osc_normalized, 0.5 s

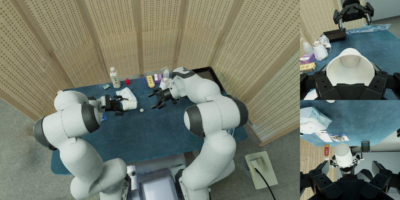R 469 -9 220, -12 90 -42, -99 -13 2, 85. L 473 150 184, 16 -93 -33, -98 -11 -17, 68. Camera -112 17 1185, 52 -2 -85, -6 -100 -1

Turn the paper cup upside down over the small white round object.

[0.076, 0.322, -0.091, 0.331, 0.046, 0.033, -1.00, -0.013, 0.035, 0.076, -0.363, -0.063, 0.001, -0.60]
